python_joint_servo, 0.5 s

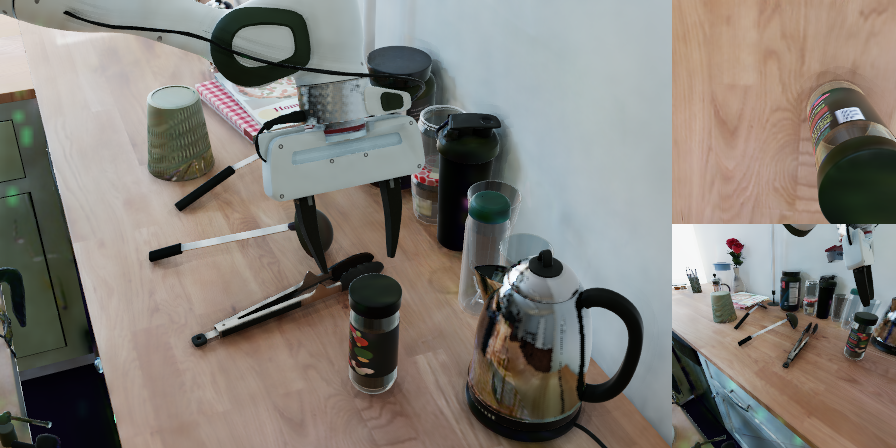R joints -16 7 -10 -101 -25 116 -62, 537 -364 221, -4 -42 -91, 100 0 -4, 86. Camera 154 -1156 893, 33 74 -58, 91 -41 0
arm.servo_j([-0.287, 0.118, -0.182, -1.763, -0.431, 2.031, -1.082])
arm.gripper.move(0.086)

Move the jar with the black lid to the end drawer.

arm.servo_j([-0.298, 0.177, -0.197, -1.690, -0.452, 2.057, -1.047])
